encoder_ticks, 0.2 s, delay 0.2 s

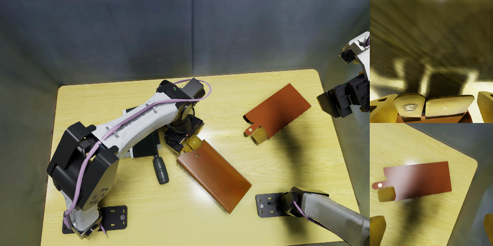R joints -12 76 97 -84 -5 -37, 269 -350 299, 46 0 -89, 40 -89 21, 93. L joints -45 122 90 -61 21 -90, 228 -5 30, -30 -22 -93, 71 -71 -6, 72. Camera 94 17 697, 28 -2 -96, -7 -100 0
1915,2912,3150,1091,1988,1624,93,1537,3436,3068,1350,2292,1023,72

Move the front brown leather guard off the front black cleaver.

1915,2912,3150,1091,1988,1624,94,1539,3433,3053,1399,2302,1023,32
